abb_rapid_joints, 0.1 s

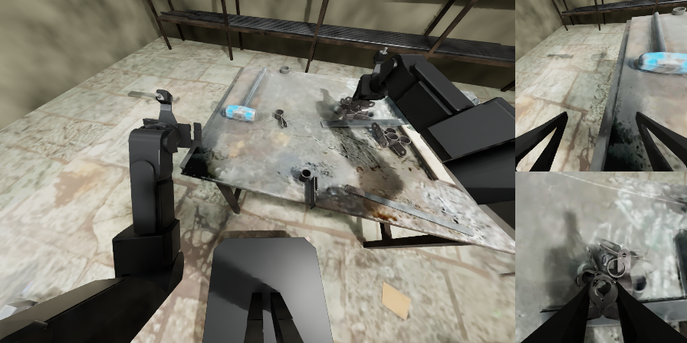R joints -52 37 40 -66 -51 -17 66, 739 -368 71, 53 -3 -85, -7 -100 -1, 36. L joints 10 -12 3 116 5 -2 -70, 569 269 87, 83 8 -56, 0 -99 -15, 99. Torso joints 100. Base. Camera 218 28 420, 49 1 -87, -1 -100 -1
T_ROB_R: MoveAbsJ [-52.4,37.1,40.1,-66.4,-50.9,-17.1,66.2], vmax, fine, tool0;
T_ROB_R: g_MoveTo 36.1;
T_ROB_L: MoveAbsJ [9.7,-11.7,2.7,116.3,4.9,-2.1,-70.3], vmax, fine, tool0;
T_ROB_L: g_MoveTo 99.0;
Set_torso [100.0];
Set_base [0.0,0.0,0.0];

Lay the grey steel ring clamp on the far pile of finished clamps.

T_ROB_R: MoveAbsJ [-53.3,36.2,40.3,-63.4,-50.9,-16.0,65.5], vmax, fine, tool0;
T_ROB_R: g_MoveTo 0.0;
T_ROB_L: g_MoveTo 98.9;
Set_base [-0.1,0.0,0.0];
